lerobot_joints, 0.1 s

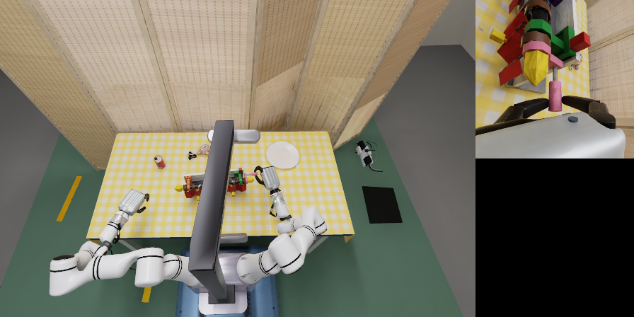R joints 36 -98 6 -67 -77 87 6, 474 -176 191, 48 68 -55, 71 7 70, 15, tips -8 80 131, -5 120 138, -14 89 85, -32 88 81, -51 93 79. L joints 3 -55 -28 -93 118 55 -5, 330 372 192, 19 -32 -93, 87 -38 31, 25, tips 12 71 134, 16 120 140, 20 86 84, 37 87 77, 56 94 73. Camera -163 -44 1365, 53 -3 -85, -5 -100 1
{"right_j1.pos": 35.9, "right_j2.pos": -97.9, "right_j3.pos": 5.7, "right_j4.pos": -66.9, "right_j5.pos": -77.5, "right_j6.pos": 86.7, "right_j7.pos": 5.6, "right_grip.pos": 15, "right_thumb_x.pos": -8.1, "right_thumb_y.pos": 80.3, "right_thumb_z.pos": 131.1, "right_index_x.pos": -5.2, "right_index_y.pos": 120.1, "right_index_z.pos": 137.7, "right_middle_x.pos": -13.8, "right_middle_y.pos": 88.7, "right_middle_z.pos": 85.3, "right_ring_x.pos": -31.9, "right_ring_y.pos": 88.1, "right_ring_z.pos": 81.1, "right_little_x.pos": -51.0, "right_little_y.pos": 93.2, "right_little_z.pos": 78.5, "left_j1.pos": 3.4, "left_j2.pos": -54.6, "left_j3.pos": -27.8, "left_j4.pos": -93.3, "left_j5.pos": 118.4, "left_j6.pos": 55.3, "left_j7.pos": -4.9, "left_grip.pos": 24, "left_thumb_x.pos": 12.2, "left_thumb_y.pos": 71.1, "left_thumb_z.pos": 133.8, "left_index_x.pos": 15.6, "left_index_y.pos": 120.0, "left_index_z.pos": 139.6, "left_middle_x.pos": 20.3, "left_middle_y.pos": 86.5, "left_middle_z.pos": 84.1, "left_ring_x.pos": 37.4, "left_ring_y.pos": 87.5, "left_ring_z.pos": 77.2, "left_little_x.pos": 55.5, "left_little_y.pos": 93.8, "left_little_z.pos": 72.5}

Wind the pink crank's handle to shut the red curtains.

{"right_j1.pos": 35.9, "right_j2.pos": -94.3, "right_j3.pos": 6.2, "right_j4.pos": -73.1, "right_j5.pos": -77.3, "right_j6.pos": 87.1, "right_j7.pos": 3.3, "right_grip.pos": 0, "right_thumb_x.pos": -8.2, "right_thumb_y.pos": 80.0, "right_thumb_z.pos": 131.2, "right_index_x.pos": -5.2, "right_index_y.pos": 120.0, "right_index_z.pos": 137.7, "right_middle_x.pos": -13.9, "right_middle_y.pos": 88.7, "right_middle_z.pos": 85.4, "right_ring_x.pos": -31.9, "right_ring_y.pos": 88.1, "right_ring_z.pos": 81.1, "right_little_x.pos": -51.0, "right_little_y.pos": 93.2, "right_little_z.pos": 78.5, "left_j1.pos": 3.4, "left_j2.pos": -54.6, "left_j3.pos": -27.8, "left_j4.pos": -93.3, "left_j5.pos": 118.4, "left_j6.pos": 55.3, "left_j7.pos": -4.9, "left_grip.pos": 29, "left_thumb_x.pos": 12.0, "left_thumb_y.pos": 71.7, "left_thumb_z.pos": 133.7, "left_index_x.pos": 15.6, "left_index_y.pos": 119.5, "left_index_z.pos": 139.5, "left_middle_x.pos": 20.2, "left_middle_y.pos": 86.5, "left_middle_z.pos": 83.9, "left_ring_x.pos": 37.4, "left_ring_y.pos": 87.5, "left_ring_z.pos": 77.2, "left_little_x.pos": 55.5, "left_little_y.pos": 93.8, "left_little_z.pos": 72.5}
